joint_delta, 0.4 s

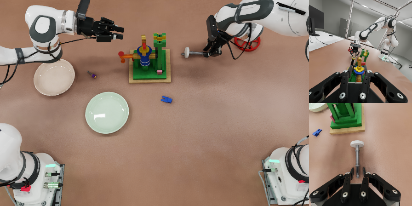R joints 14 35 7 -112 37 144 -100, 550 -243 17, -10 42 -90, 99 1 -11, 37. L joints 55 78 -80 -125 -2 153 75, 525 155 226, -9 -96 -25, -95 1 32, 45. Camera -66 13 1039, 33 1 -94, -2 -100 -2

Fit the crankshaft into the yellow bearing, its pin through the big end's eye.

R498494501493504499496496 L500500500500500500500501
